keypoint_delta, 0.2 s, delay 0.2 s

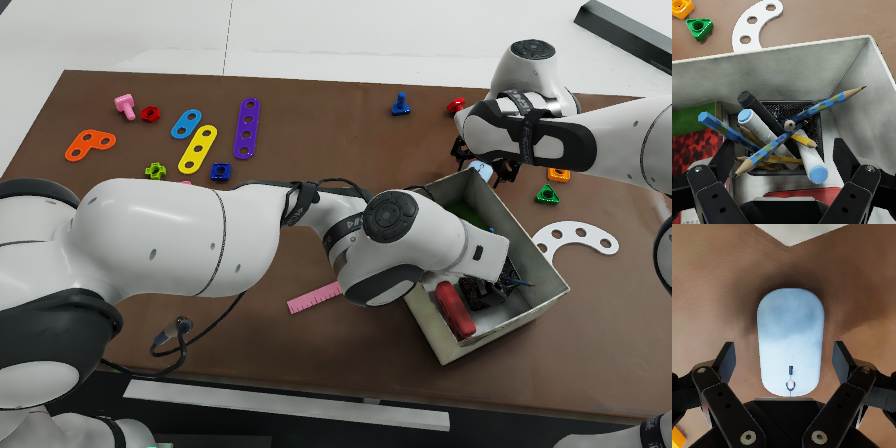R 306 821 606, 0 100 -2, -83 1 55, 83. L 260 726 336, 60 78 16, 26 0 -97, 87. Camera 847, -2 86 51, 100 2 0

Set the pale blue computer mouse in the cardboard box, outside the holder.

R497517508497501504504500499 L470429492485511491481513499
